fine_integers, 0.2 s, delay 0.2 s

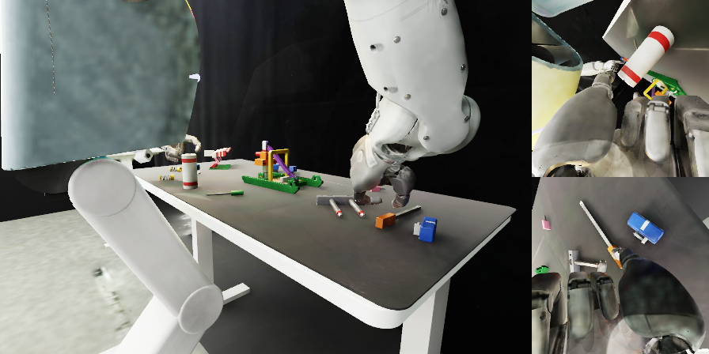R 377 -436 49, 74 0 -67, 1 -100 1, 22, tips -36 -80 201, -32 -106 199, -18 -75 101, 2 -78 93, 20 -85 82. L 224 141 108, 0 -87 -50, 100 0 0, 59, tips -53 67 199, -53 136 199, -21 77 100, 0 79 94, 18 86 83. Camera -139 -683 200, 63 75 -19, 77 -64 0
37678,-43592,4935,28664,270,12786,2243,-3578,-8001,20064,-3150,-10623,19926,-1753,-7543,10146,226,-7763,9338,2002,-8479,8167,22394,14100,10788,15816,15797,-9220,5865,-5327,6744,19871,-5344,13646,19944,-2056,7749,10003,-45,7916,9393,1790,8600,8269

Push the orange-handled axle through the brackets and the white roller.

38312,-43653,3735,28734,243,12706,2449,-3553,-8064,20036,-3129,-10559,19898,-1754,-7543,10146,234,-7751,9350,2002,-8480,8167,22387,14092,10772,15820,15808,-9224,6103,-5316,6767,19869,-5325,13606,19943,-2055,7749,10003,-45,7916,9392,1788,8603,8267
